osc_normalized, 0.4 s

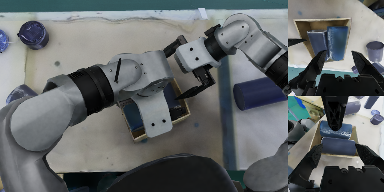R 247 -103 95, -8 81 -59, 99 14 5, 82. L 228 -23 110, 4 14 -99, -1 99 14, 64. Camera 98 9 717, 21 -8 -97, -35 -94 0

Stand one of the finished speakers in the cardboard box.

[0.000, 0.014, 0.001, -0.015, -0.031, 0.041, -1.00, 0.001, 0.003, -0.037, 0.014, 0.005, -0.008, -0.54]
